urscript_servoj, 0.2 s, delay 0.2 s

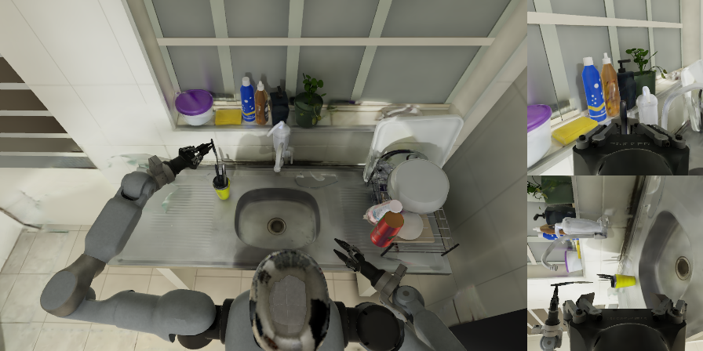R joints -143 35 62 128 125 -25 -22, 303 -205 193, 69 70 -17, -12 -12 -99, 85. L joints 4 -4 32 -99 -77 6 29, 596 265 414, 72 -68 -14, -69 -71 -13, 11. Camera -101 30 1287, 54 3 -84, 3 -100 -2
servoj([-2.4875, 0.6129, 1.0811, 2.2414, 2.1823, -0.4398, -0.3864]) # right
rq_move(42) # right
servoj([0.0674, -0.0715, 0.5643, -1.7364, -1.3475, 0.1130, 0.5132]) # left
rq_move(227) # left

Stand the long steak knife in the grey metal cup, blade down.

rq_move(39) # right
servoj([0.2231, -0.0079, 0.7012, -1.8252, -1.4108, -0.1791, 0.2552]) # left
rq_move(255) # left
